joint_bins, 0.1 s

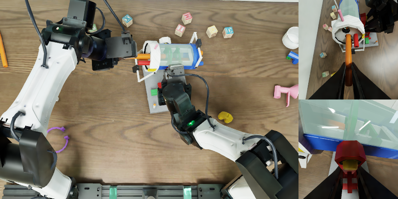R joints 37 93 34 26 25 15, 367 -59 100, 86 13 -49, 16 -99 2, 27. L joints -11 101 88 -52 28 72, 393 94 198, 27 -53 -80, -96 -9 -27, 15. Camera 40 33 856, 32 -3 -95, 0 -100 4

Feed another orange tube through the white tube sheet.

128 128 128 128 128 128 0 128 128 128 128 128 128 0
